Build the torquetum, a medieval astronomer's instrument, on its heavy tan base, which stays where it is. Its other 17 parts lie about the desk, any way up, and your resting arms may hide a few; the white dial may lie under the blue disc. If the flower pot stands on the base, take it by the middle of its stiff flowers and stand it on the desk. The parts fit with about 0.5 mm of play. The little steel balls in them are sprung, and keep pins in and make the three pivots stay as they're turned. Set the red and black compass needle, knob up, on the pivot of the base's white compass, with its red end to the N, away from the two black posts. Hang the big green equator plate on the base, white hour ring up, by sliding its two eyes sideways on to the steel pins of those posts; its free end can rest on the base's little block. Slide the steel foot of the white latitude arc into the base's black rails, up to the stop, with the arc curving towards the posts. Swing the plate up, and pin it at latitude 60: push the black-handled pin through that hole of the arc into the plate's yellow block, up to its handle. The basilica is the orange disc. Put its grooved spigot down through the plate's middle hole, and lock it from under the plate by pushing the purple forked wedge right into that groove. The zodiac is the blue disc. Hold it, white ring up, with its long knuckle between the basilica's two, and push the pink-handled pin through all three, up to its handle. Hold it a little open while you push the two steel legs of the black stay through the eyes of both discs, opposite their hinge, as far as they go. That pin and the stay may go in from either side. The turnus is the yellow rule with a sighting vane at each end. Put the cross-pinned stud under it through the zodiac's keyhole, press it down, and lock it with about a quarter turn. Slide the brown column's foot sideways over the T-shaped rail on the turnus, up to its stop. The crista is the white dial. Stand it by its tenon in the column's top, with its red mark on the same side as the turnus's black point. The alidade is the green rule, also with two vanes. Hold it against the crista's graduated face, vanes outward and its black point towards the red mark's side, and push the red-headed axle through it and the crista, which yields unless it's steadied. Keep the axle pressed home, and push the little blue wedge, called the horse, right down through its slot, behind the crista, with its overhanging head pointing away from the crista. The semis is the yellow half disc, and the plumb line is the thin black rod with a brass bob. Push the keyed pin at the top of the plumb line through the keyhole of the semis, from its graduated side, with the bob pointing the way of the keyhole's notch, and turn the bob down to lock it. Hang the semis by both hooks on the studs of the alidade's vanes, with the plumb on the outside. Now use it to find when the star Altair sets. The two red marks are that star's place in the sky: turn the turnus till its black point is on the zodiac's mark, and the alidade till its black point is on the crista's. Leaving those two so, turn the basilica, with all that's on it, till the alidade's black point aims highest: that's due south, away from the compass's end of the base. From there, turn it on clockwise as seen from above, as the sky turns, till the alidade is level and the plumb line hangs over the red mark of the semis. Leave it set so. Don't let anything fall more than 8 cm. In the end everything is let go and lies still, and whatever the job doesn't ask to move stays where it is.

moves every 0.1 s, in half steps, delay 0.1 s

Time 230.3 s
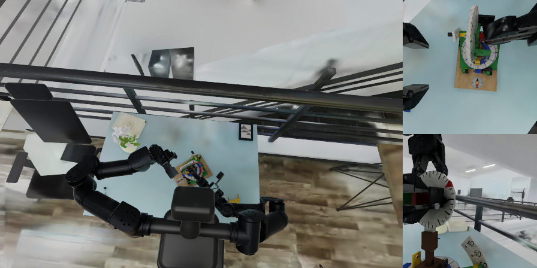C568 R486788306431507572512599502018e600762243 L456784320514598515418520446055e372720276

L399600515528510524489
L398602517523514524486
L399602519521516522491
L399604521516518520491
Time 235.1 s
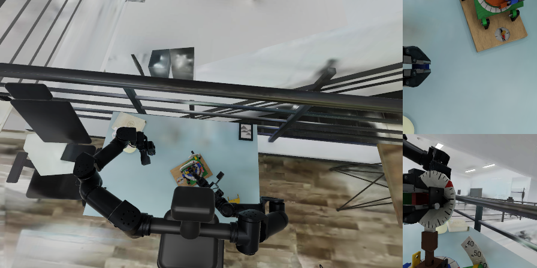C568 R486788306431507572512599502018e600762243 L426809338515598490403512477008e378724284

L594414483460494484492
L597416480460494484492
L594418477459496485492
L596422472458496483492
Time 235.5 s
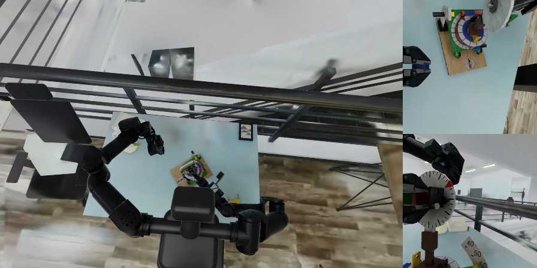C568 R486788306431507572512599502018e600762243 L445791333527588462406515468008e386725292

L597426469458494483492
L597430463456496484492
L600436458456498484492
L586456456461496486492
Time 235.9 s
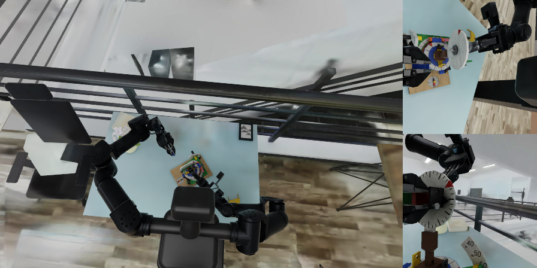C568 R486788306431507572512599502018e600762243 L463778327538571441410515460008e392725297

L573474455466498489492
L547494460476498492492e516504509
L532506465485500495492e508500506
L515512476493500498492
